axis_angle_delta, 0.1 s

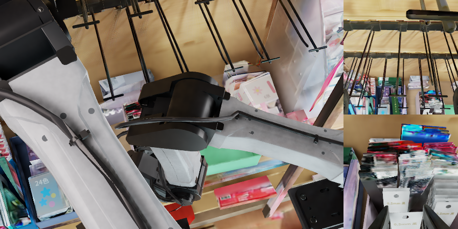R 302 79 275, 86 -5 -51, -1 -100 8, 33. L 278 242 825, 84 2 -54, 2 -100 1, 98. Camera -146 162 1227, 46 -13 -88, -27 -96 0

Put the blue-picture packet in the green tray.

right position: -2.9 1.3 3.1; rotation: 0.53 0.85 0.05 8.3; gripper: 2.9
left rotation: 0.22 -0.93 -0.31 0.1
